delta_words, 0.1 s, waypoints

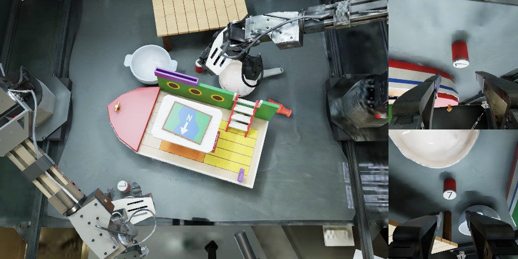R 37 725 438, -42 88 23, -51 -2 -86, 33. L -170 754 76, -14 86 50, -97 -1 -26, 47. Camera 825, 1 95 30, 100 -1 0

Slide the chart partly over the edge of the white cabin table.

R up 40 tipaway 1 tipleft 2 close 13 L right 6 up 8 away 2 tipaway 1 cw 6 tipleft 1 open 1
